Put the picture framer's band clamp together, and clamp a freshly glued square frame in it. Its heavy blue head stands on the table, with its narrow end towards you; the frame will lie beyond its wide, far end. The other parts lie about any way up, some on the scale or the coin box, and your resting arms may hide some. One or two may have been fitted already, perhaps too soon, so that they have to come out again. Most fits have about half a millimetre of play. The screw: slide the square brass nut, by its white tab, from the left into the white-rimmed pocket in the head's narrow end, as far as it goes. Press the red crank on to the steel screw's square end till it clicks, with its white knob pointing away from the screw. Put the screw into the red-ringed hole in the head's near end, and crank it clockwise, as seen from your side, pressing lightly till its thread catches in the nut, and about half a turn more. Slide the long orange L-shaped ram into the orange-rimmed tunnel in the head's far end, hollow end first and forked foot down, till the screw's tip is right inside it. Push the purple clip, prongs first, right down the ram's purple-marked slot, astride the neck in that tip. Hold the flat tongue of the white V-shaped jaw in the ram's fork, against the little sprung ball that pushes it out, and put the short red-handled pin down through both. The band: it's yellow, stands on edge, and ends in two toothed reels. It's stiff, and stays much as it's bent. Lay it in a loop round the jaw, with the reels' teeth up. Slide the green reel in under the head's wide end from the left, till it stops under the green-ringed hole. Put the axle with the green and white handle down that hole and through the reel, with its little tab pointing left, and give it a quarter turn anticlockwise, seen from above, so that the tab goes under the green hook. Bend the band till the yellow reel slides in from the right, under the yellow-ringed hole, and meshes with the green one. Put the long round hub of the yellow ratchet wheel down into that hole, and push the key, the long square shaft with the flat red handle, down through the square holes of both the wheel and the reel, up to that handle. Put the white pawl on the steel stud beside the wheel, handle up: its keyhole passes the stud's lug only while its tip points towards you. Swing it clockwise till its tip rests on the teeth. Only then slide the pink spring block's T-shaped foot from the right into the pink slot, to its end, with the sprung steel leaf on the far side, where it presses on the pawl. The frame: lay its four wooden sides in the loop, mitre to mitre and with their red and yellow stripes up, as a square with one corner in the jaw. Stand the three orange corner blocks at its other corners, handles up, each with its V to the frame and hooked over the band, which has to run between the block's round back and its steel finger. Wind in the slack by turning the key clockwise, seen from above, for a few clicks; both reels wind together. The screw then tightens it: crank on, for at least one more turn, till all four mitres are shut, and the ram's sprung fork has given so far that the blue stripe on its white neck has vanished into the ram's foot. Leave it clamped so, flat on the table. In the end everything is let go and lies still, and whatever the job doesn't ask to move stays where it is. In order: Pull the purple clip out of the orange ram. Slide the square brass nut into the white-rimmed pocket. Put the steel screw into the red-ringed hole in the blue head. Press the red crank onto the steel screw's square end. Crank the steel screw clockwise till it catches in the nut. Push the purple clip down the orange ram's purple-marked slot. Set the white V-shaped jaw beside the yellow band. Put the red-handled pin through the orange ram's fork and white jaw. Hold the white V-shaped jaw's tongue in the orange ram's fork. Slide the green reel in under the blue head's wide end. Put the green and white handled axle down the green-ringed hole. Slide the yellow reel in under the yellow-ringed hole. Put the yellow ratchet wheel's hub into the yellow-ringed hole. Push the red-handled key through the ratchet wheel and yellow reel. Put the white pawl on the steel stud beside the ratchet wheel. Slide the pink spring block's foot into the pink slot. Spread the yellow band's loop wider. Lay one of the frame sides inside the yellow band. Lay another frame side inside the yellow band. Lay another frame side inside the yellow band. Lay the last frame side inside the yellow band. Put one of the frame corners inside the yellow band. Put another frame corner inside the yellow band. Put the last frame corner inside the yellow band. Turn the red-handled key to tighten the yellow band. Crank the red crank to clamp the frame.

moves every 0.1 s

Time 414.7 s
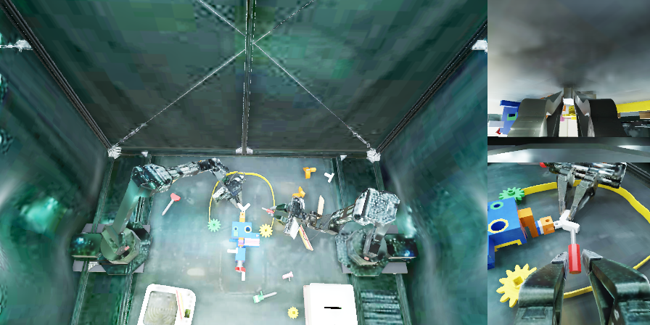C564 R534792341413534534537500593011 L504806349549561438578501563010

L499499492
L499499493
L500498494
L499499495
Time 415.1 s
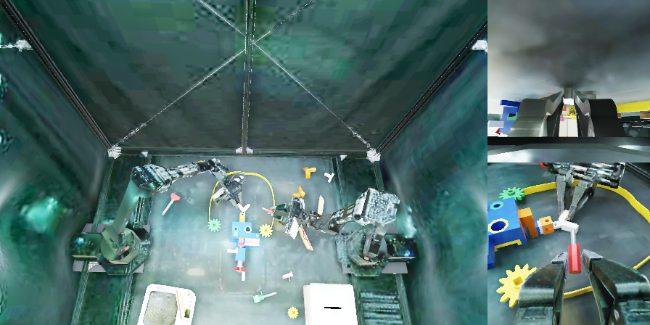C564 R534792341413534534537500593011 L504806349550561438577501563010

L499499495
L500499494
L500498494
L500498495
L500498495
L500498495
L500498495
L500498495
L500499495
L500500495
hold
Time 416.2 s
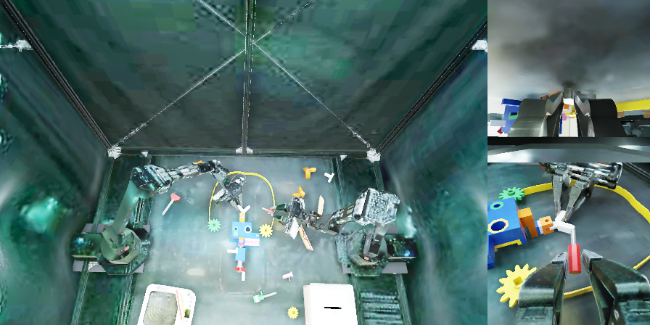C564 R534792341413534534537500593011 L504805347549561437578501562010

L499500502
L499500503
L498500502
L499500502
L499500502
L500500502
L500500502
L499500502
L499500502
L499500502
L500500503
L500500503
L498500501
L497500499
L497500498
L496500497
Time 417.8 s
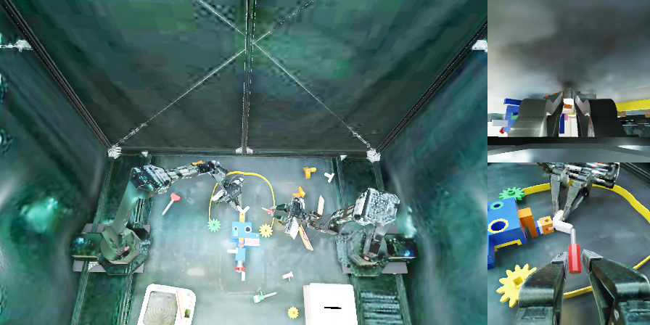C564 R534792341413534534537500593011 L503805346549561437578501562010

L497501498
hold
hold
hold
R498502504495504500490
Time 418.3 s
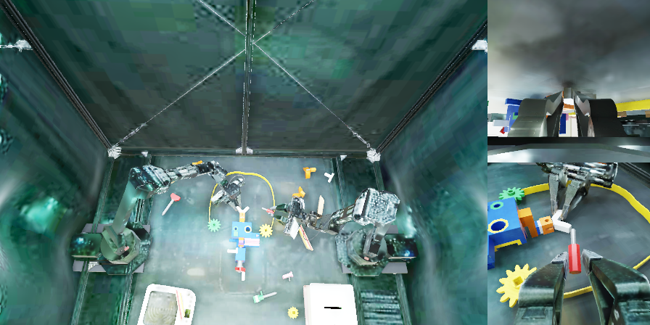C564 R534793341413535535537500593011 L503805346549561438578501563010

R495503507490507500490
R492504511486510501490
R489502513484512503490
R489501513483513503490
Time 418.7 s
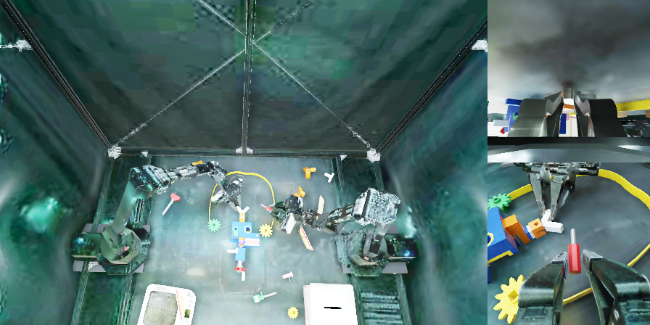C564 R532794344416540538547514587011 L503805345549561438578501563010

R489501512482512503490
R489500511482512503490
R489498512483513503490
R489498512483513504490
